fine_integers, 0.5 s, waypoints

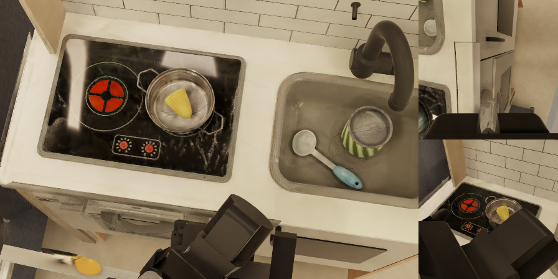R 218 -69 28, 39 -10 -92, -92 -2 -39, 0. Camera 98 -115 876, 29 4 -96, 14 -99 0
21819,-6852,2771,-20462,20358,-5142,0

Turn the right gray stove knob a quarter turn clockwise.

23004,-7322,466,-20509,20109,-5936,0
